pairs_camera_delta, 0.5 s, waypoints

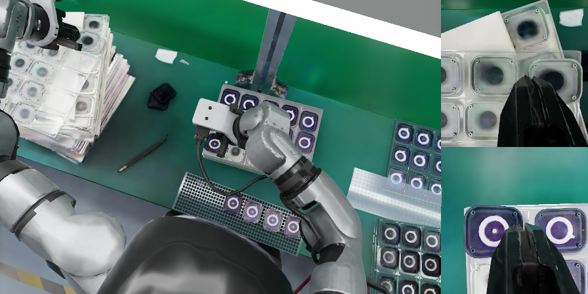R -3 -26 681, -44 6 89, 29 -93 21, 2. L -255 -197 587, 14 -17 97, 94 32 -8, 1. Camera 720, 0 -22 -98

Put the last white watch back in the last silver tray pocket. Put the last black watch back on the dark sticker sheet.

R: position x=-2 y=+0 z=-18 rotation rx=+0.9 ry=-0.7 rz=-0.5 grip=-2 | L: position x=+10 y=+3 z=-15 rotation rx=+0.9 ry=+2.7 rz=+12.7 grip=-1
